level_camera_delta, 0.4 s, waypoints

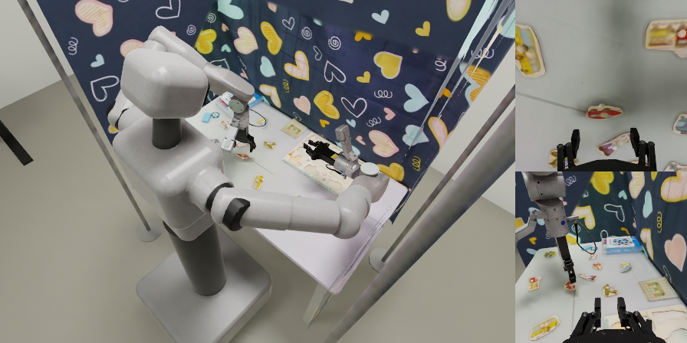R 197 938 834, -68 17 72, 73 7 68, 22. L -58 1054 929, 0 100 0, -93 0 35, 69. Camera 1118, 0 80 60, 100 0 0

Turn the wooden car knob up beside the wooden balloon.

R500500500500500500501 L497550497500499500501
